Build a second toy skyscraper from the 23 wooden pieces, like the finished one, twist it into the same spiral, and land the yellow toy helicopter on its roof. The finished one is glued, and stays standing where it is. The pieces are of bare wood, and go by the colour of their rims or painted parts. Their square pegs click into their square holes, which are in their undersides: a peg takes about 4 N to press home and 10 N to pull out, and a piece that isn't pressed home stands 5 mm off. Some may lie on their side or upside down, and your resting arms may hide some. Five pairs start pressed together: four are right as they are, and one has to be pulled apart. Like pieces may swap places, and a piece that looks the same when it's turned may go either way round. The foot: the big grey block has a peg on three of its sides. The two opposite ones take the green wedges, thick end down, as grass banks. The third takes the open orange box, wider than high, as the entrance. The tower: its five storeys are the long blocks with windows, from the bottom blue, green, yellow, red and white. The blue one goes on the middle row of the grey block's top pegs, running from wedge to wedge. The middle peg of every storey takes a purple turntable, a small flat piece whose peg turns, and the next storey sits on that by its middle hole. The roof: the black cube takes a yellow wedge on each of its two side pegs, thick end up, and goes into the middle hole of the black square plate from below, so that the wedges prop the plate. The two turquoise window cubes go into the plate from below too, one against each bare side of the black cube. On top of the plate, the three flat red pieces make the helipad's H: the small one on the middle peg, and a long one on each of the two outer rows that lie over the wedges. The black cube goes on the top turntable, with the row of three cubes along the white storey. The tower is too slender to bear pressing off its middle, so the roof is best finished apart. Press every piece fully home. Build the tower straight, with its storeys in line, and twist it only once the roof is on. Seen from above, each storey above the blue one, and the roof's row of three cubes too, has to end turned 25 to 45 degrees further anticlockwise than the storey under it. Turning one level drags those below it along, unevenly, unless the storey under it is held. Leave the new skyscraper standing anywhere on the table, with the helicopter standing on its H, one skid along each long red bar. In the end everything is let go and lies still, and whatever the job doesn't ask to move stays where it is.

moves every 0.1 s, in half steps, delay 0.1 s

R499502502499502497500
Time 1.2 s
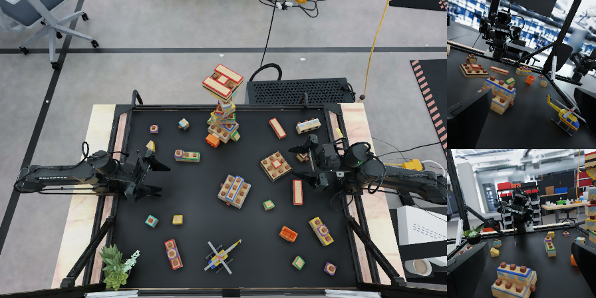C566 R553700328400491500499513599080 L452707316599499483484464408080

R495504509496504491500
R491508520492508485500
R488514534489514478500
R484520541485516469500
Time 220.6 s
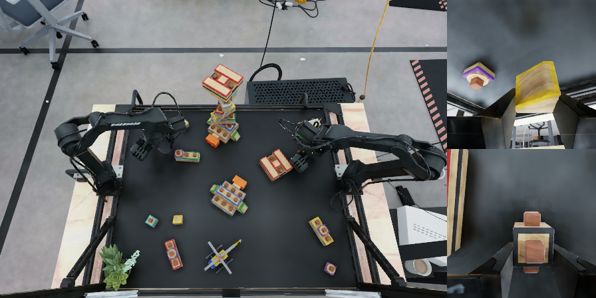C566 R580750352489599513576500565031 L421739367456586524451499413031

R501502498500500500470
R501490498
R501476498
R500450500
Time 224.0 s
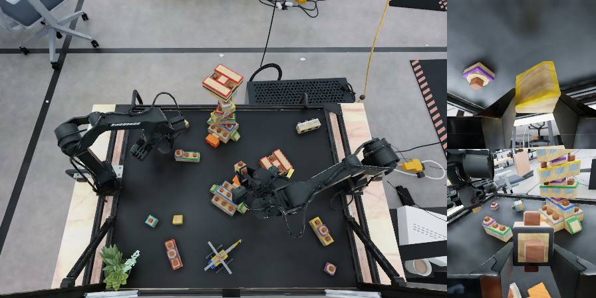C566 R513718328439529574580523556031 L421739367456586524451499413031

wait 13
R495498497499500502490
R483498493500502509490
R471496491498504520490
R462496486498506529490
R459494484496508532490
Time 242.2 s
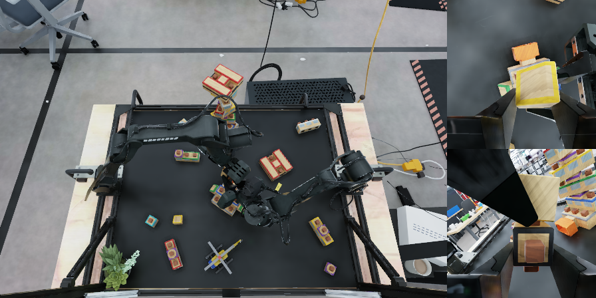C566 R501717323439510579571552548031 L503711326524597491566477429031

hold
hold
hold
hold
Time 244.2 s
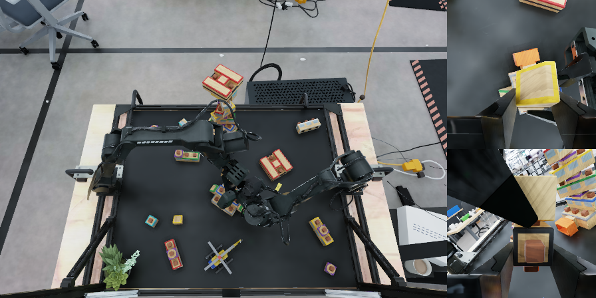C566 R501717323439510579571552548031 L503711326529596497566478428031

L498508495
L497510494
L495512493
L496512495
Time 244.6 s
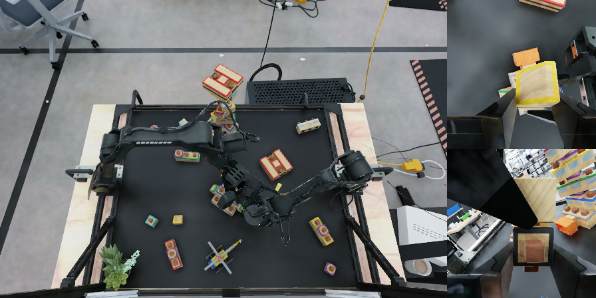C566 R500718323439511578571552548031 L503712325530595498566478428031

L495512493
L495512493
R499496502 L495514493
L494518490
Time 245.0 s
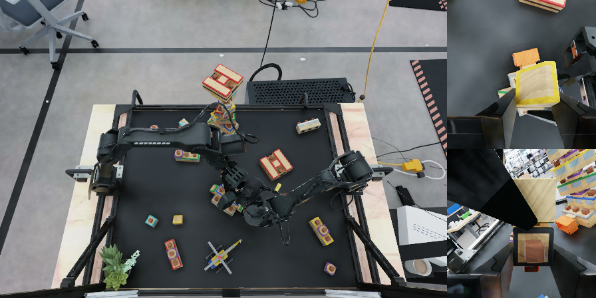C566 R500718323439511578571551549031 L503713325531595498566477428031

R499496502 L494518490
R499496502 L493518492
R501494503 L492522489
R501494503 L493518492
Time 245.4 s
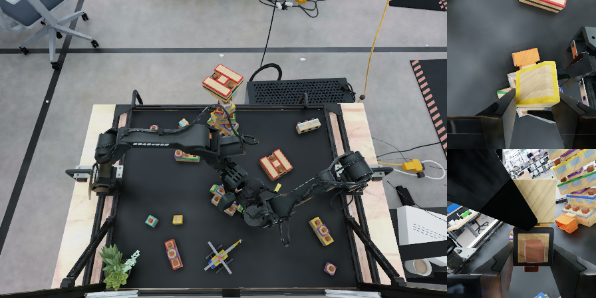C566 R500719322438512578571550549031 L503713325532595499566477429031

R501496503 L495514493
R500492504 L499504497
R501494503 L501496503
R500494504 L501496503
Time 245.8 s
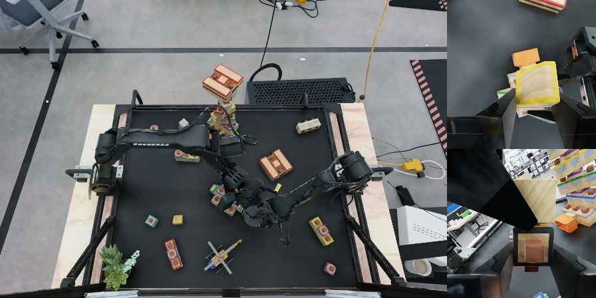C566 R500718323438511578571551549031 L503713325531595499566478428031

R499496502 L500498500
L499506497
L499504497
L497506496
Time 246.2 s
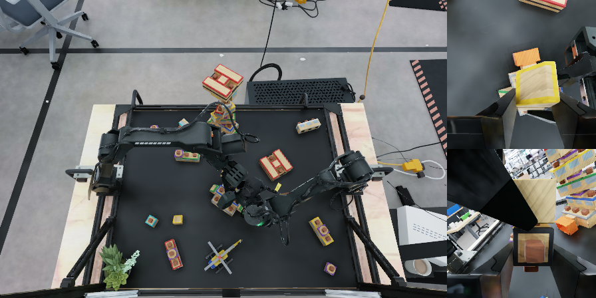C566 R500718323439511578571551548031 L503712325530595498566478428031

L496504498
L497506496
L497506496
L497506496
L498506499
L497504496
L497506496
L497508496
L497506496
L499504497
L498506495
L499504497
L497506496
L497504496
L500498500
L502492505
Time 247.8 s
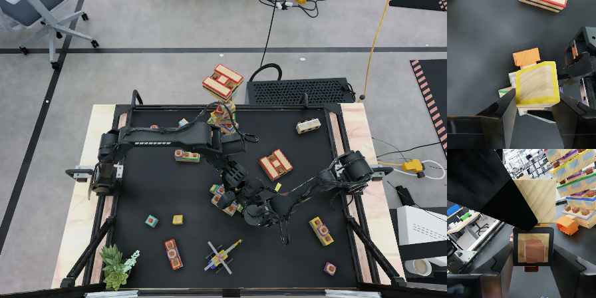C566 R500718323439511579571552548031 L503712325530596498566478428031

L503494504
hold
R501504498 L500500500500500500514
L498504499499500502508
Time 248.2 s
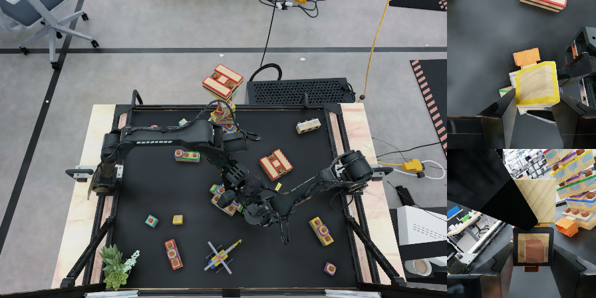C566 R500717323440510579571552547031 L503711326529596497566478428031

L500502500500500500506
hold
R501504498
R501504498
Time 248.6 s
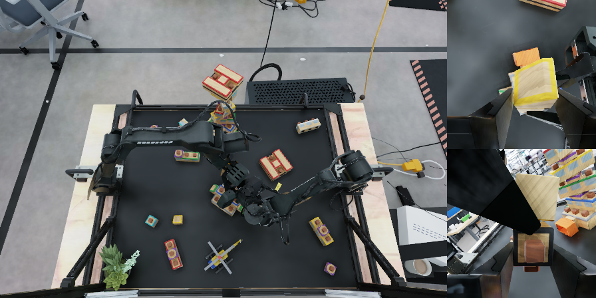C566 R500717323439510579571552547031 L503712326529596497566478428039

L501492503
L503488506
L502490505
hold
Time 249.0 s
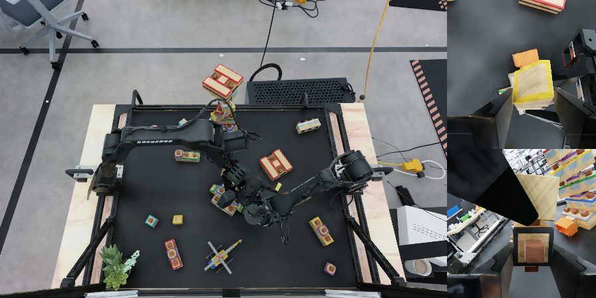C566 R501717323440510579571552547031 L504710327529596498566478428039

L500504500499500502462
L500500500500500500462
L500498500500500500470
L500500500500500500470
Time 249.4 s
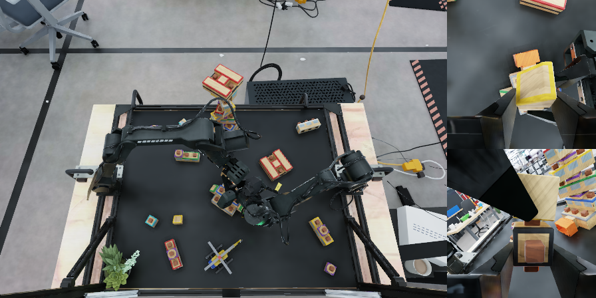C566 R501717323439510579571552548031 L504710326529596497566478428031

L500500500500500500470
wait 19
L499502497506498497490
L497506494515498492490
L495512493512498495490
L496514491
L497510494
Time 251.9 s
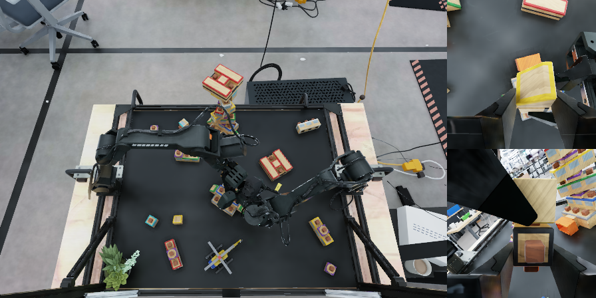C566 R500717323439511578571552548031 L503711326532595505566481427031

L496510495
L495512493
L496514491
L497514489
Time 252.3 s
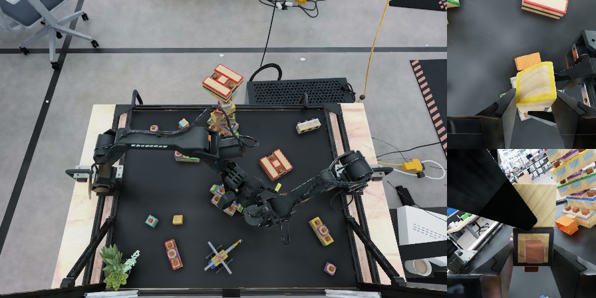C566 R500718323439511578571551549031 L503712325533594505566480428031

R501496503 L496514491
L495514493
R499496502 L495516493
L496518491
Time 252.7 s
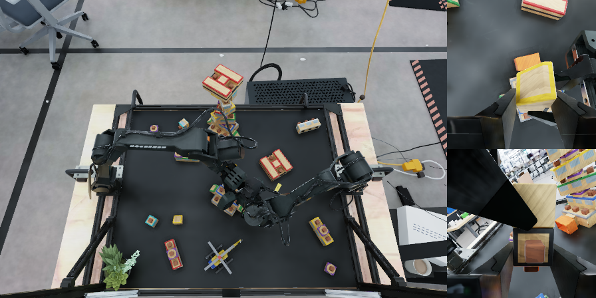C566 R500718322438511578571550549031 L503713325534594506567480428031

L497516489
R499496502 L496514491
R499496502 L495514493
R499494502 L498504499
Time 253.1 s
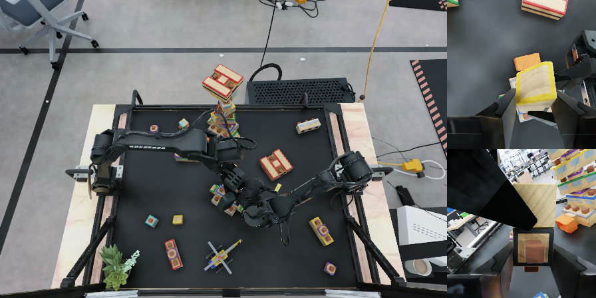C566 R500719322438512578571550549031 L503713325535594506567480428031

R499494502 L503494504
R500494504 L503496504
L501500503
L499504497
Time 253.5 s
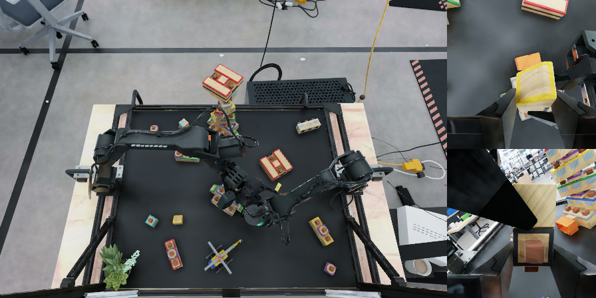C566 R500717323439511578571552548031 L503712325533594505566481428031

L499504497
L499506497
L499506497
L499506497
L499506497
L499506497
L499506497
L498506495
L499502497
L498506499
L497506496
L497508496
L499506497
L498506499
L499504497
L502500501
L504496505502498501490
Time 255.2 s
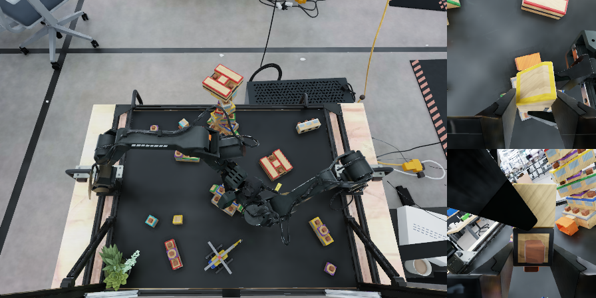C566 R500717323439511579571552548031 L503711325532595505566481428031

L502498501
hold
hold
hold
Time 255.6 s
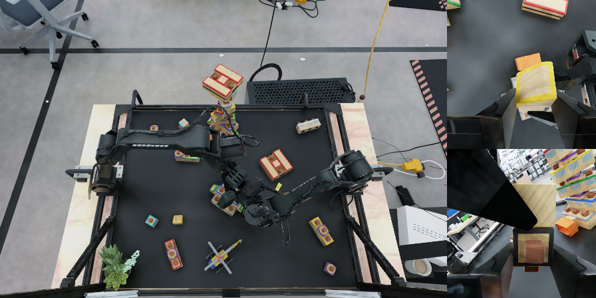C566 R501717323439510579571552548031 L503711326532595505566482428031

L500500500500500500515
L502502501500500500515
L501502503500500500513
hold
hold
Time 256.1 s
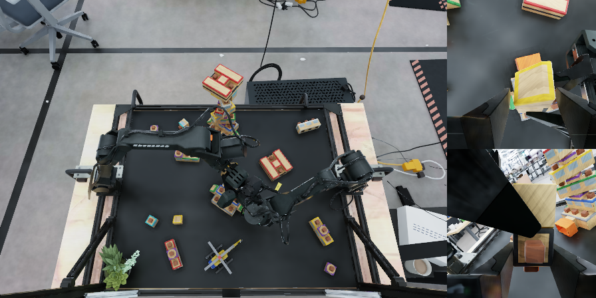C566 R501717323440510579571552547031 L503712325532595505567482428045

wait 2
L496486498
L495476502
L496476500
L496480500
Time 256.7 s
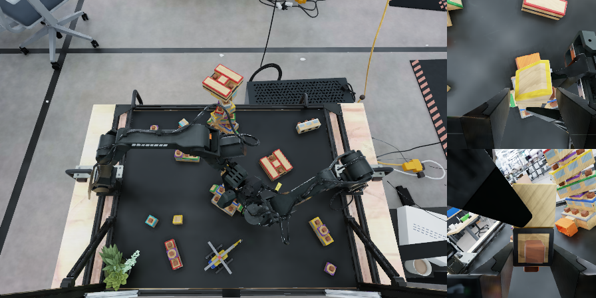C566 R501717323439510579571552548031 L503708326532595505567482428045

L493476501
L492470502
L492470502
L492470502
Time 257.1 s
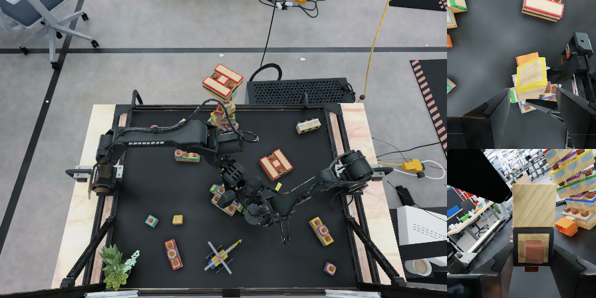C566 R501717323439510579571552547031 L501703326532595505567481428045

L493476501
L497488501
hold
hold
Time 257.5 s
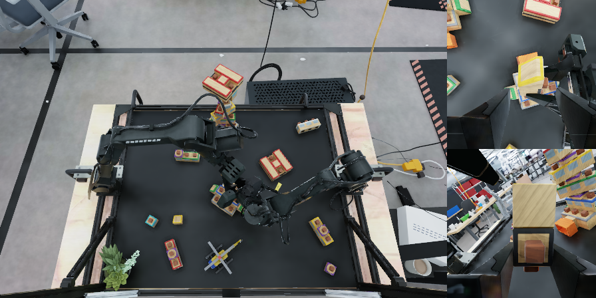C566 R501717323439510579571552548031 L501700326532595505567482428045

hold
hold
R498500499502498496490
R495502497506492485490
R492504498509484471490
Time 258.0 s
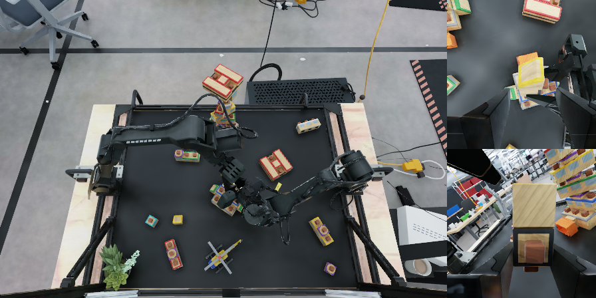C566 R500717323438511578572549550031 L501700326532595505567481428045

R494506494515474456490
R498512495517466443490
R505520491519460435490
R516528488519454431490
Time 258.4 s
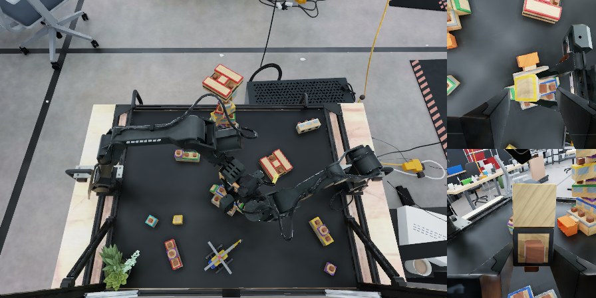C566 R500720321429528565570516569031 L501700326532595505567481428045

R529532484519448431490
R544540483518446430490
R555538482514446432490
R566536479509446437490
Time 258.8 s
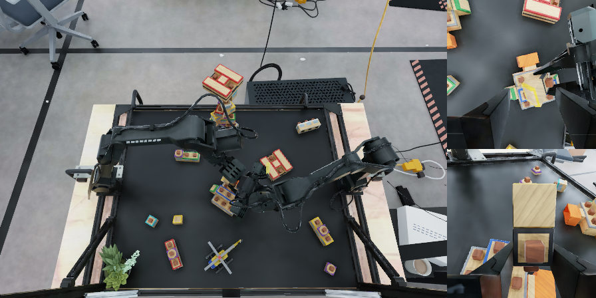C566 R508726318430557543538479590031 L501700326532595505567481428045

R571534482507448442490
R570528481504454452490
R563522484500462462490
R551514487499472472490
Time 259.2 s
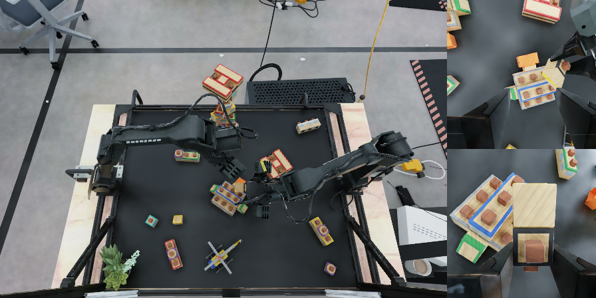C566 R522731314442578523498470595031 L501700326532595505567481428045

R531506494500482484490
R513504498499492493490
hold
hold
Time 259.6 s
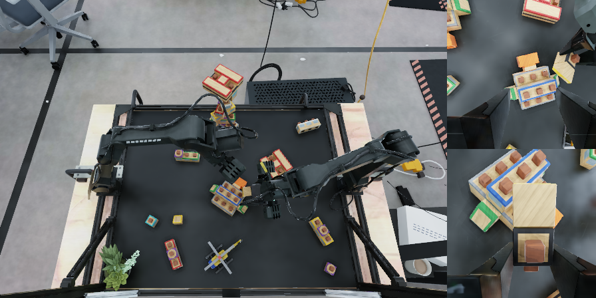C566 R526732313447583518488471595031 L501700326532595505567481428045

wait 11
R512512500499496493490
R538538493497480471490
R572560485490462447490
R594564474483454436490
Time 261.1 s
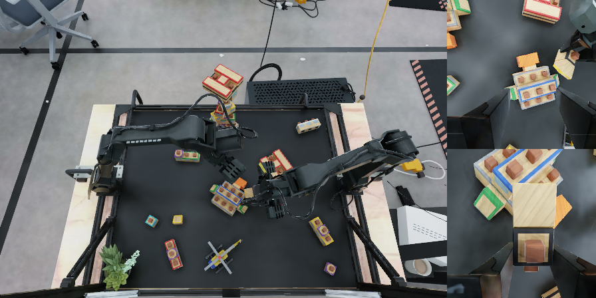C566 R533738312461592510472478593031 L501700326532595505567481428045

R594548474479458443490
R568528480483472461490
R531510489491488484490
R505502498
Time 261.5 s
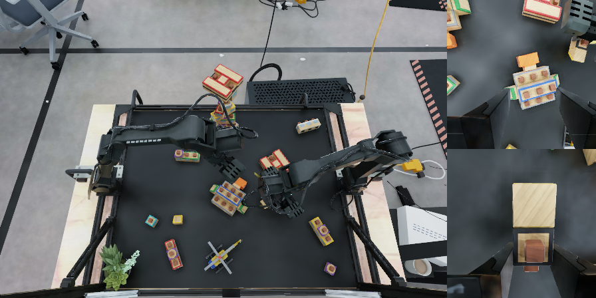C566 R547745308488599494450499587031 L501700326532595505567481428045

hold
hold
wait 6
R501508498
R502516501
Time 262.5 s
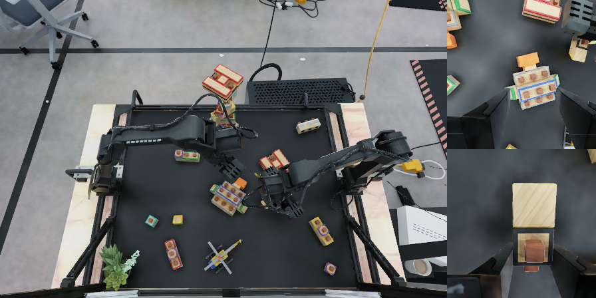C566 R547745308488599494450499587031 L501700326532595505567481428045

R500518500
R501516498
R498510499
R500510500
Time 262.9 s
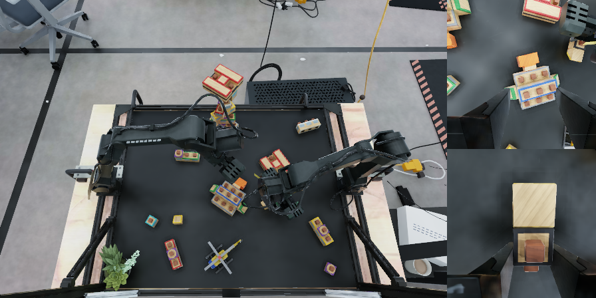C566 R547748308488599494450499587031 L501700326532595505567481428045

R500510500
R500508500
R503508499
R501508498
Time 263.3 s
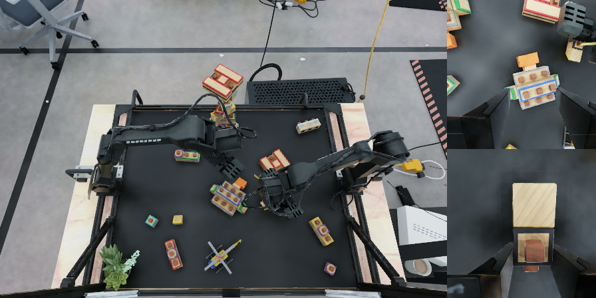C566 R547749308488599494450499587031 L501700326532595505567481428045

R501506498
R501506498
hold
hold
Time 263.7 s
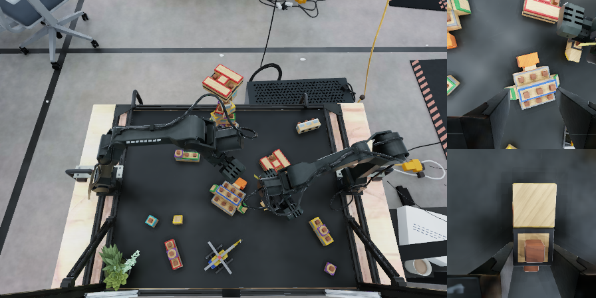C566 R547750308488599494450499587031 L501700326532595505567481428045

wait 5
R500502500500500500516
R500502500500500500516
R500502500500500500514
hold
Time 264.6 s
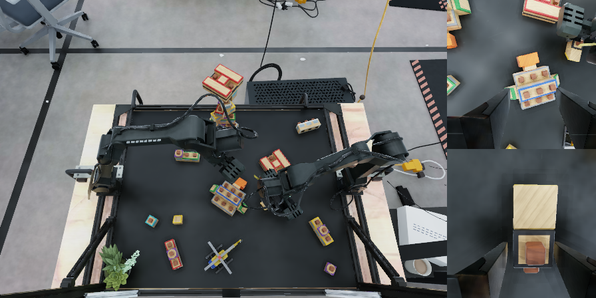C566 R547750308487599494450499587045 L501700326532595505567482428045

hold
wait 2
R500484500
R502470501
R504444500
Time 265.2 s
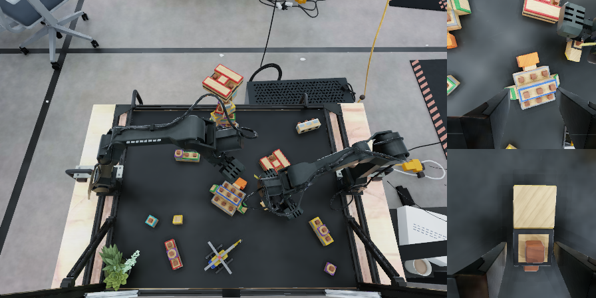C566 R547748308488599494450499587045 L501700326532595505567481428045

R506426501
R504448500
R504484500
hold
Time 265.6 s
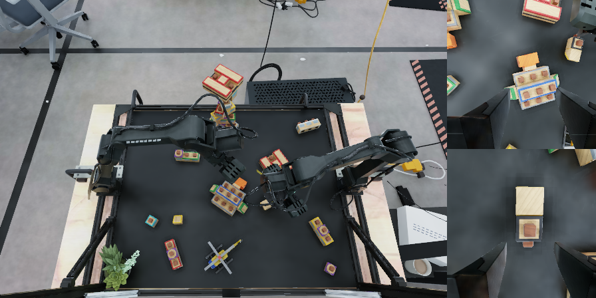C566 R548738308487599494450499587045 L501700326532595505567481428045

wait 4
L497502496497498501500
L493510487495494502500
L487520474491488504500
L481532460487482507500
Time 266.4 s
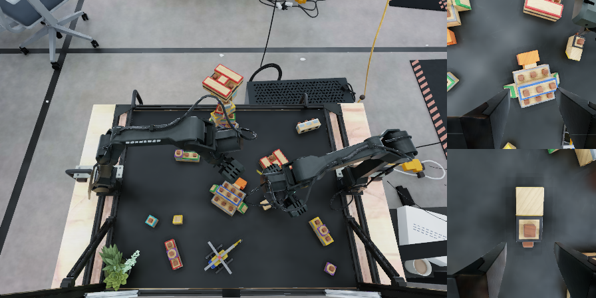C566 R548738308488599494450499587045 L499702324530595504569480431045

L473542449482478508500
L462548440479474509500
L453556436479470514500
L443560433478468515500
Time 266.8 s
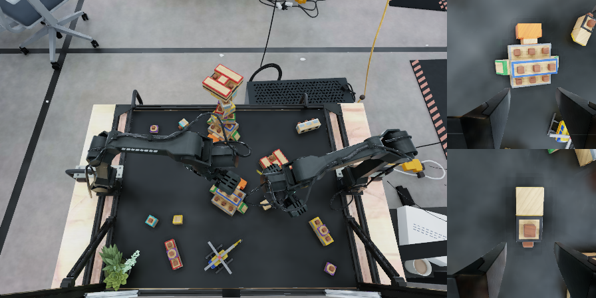C566 R548738308488599494450499587045 L492711312524597496582478447045

L435562435479464518500
L428566440481462519500
L423566444482462520500
L420564450484464521500
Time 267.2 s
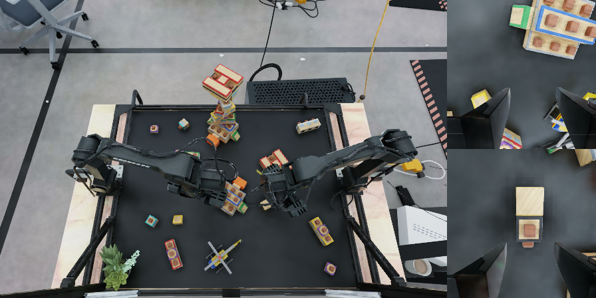C566 R548738308488599494450499587045 L478724300513599489595484472045

L421558457489466521500
L422554464491470520500
L430546473493472517500
L442538482494476515500
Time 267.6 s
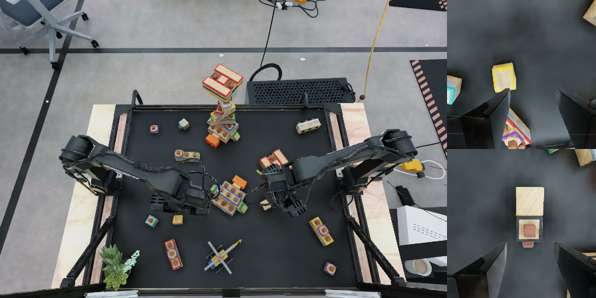C566 R548738308488599494450499587045 L461735292502599485600497497045

L455528487496484511500
L473516492499490506500
L488508498
hold
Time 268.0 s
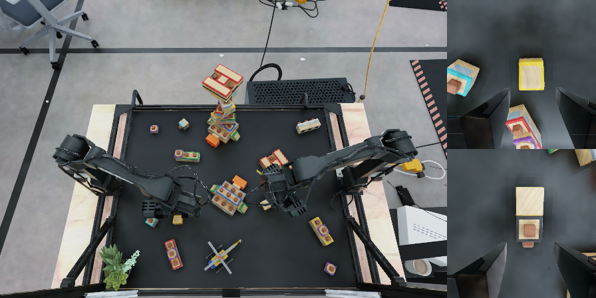C566 R548738308487599494450499587045 L456738291499599484600502503045

hold
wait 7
L500512500
L502522496
L498532495
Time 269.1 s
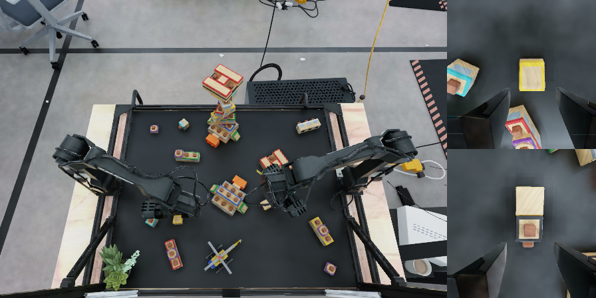C566 R548738308488599494450499587045 L456741291499599484600501503045

L497530496
L499530497
L500528496
L500530496
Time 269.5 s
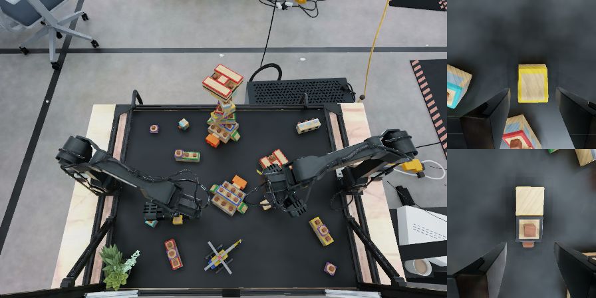C566 R548738308488599494450499587045 L456746290499599484600501503045

L499524497
L498518499
L498518499
L498514499
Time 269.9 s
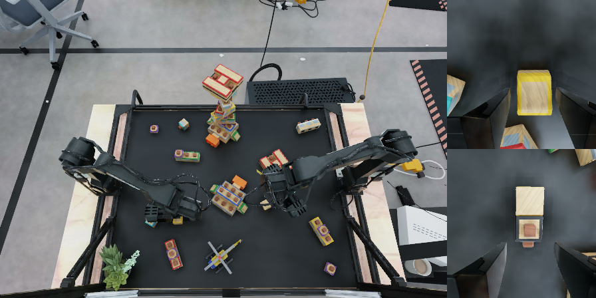C566 R548738308488599494450499587045 L456750290499599484600501503045

L501508498
L498504499498500499460
L500502500500500500460
L501500498500500500468
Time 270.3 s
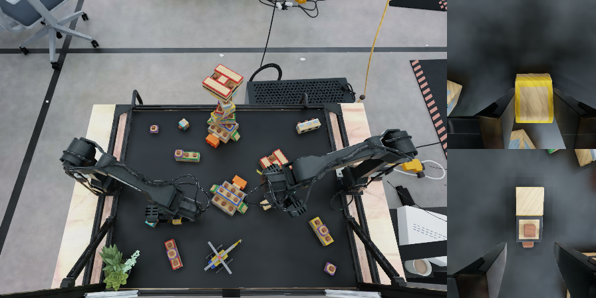C566 R548738308488599494450499587045 L456751290500599483600501503031

L501500498500500500470
L497502501499500502470
L497502501499500502470
L498490499
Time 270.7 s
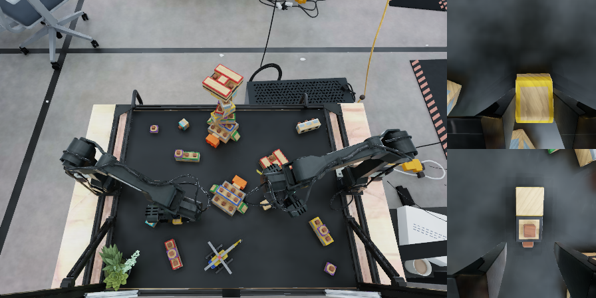C566 R548738308487599494450499587045 L456751290500599483600501504031

L500476500
L501480498
L500482500
L500476500
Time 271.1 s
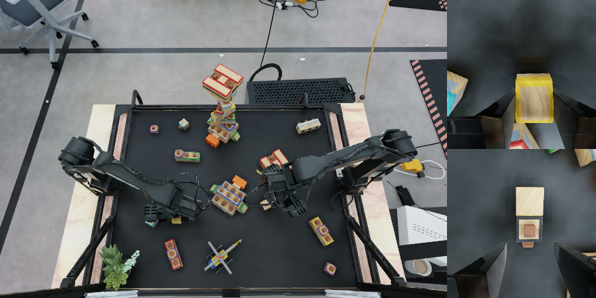C566 R548738308487599494450499587045 L457747289500599483600501504031

L500468500
L498470499
L500472500
L498484499
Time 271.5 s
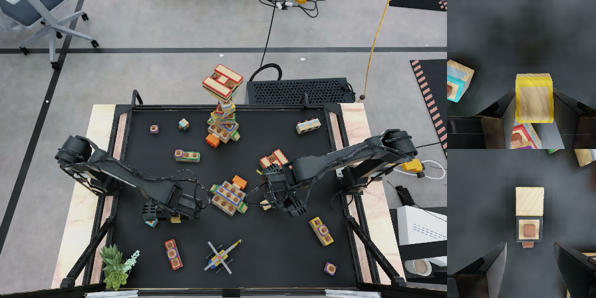C566 R548738308487599494450499587045 L456741290499599483600501504031

L501494498
hold
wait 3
R495500497504500493500
R489500496506500489500
